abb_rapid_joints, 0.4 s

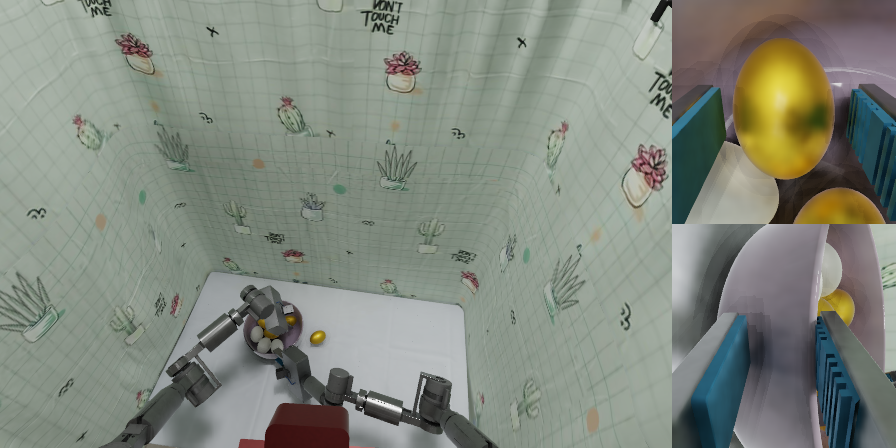R joints -47 106 11 -61 -5 36 -25, 428 171 61, 60 65 -46, 48 17 86, 25. L joints -139 -92 139 -59 -36 75 29, 566 165 50, 24 -25 -94, -93 -35 -14, 49. Camera -63 -39 1223, 69 3 -72, 6 -100 1
T_ROB_R: MoveAbsJ [-47.3,106.3,10.5,-61.0,-5.1,35.6,-24.5], vmax, fine, tool0;
T_ROB_R: g_MoveTo 25.1;
T_ROB_L: MoveAbsJ [-138.9,-91.6,139.1,-58.7,-35.8,74.8,29.4], vmax, fine, tool0;
T_ROB_L: g_MoveTo 49.0;

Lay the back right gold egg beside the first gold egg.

T_ROB_R: g_MoveTo 19.9;
T_ROB_L: MoveAbsJ [-138.7,-91.8,139.1,-57.6,-35.6,73.8,29.8], vmax, fine, tool0;
T_ROB_L: g_MoveTo 48.2;
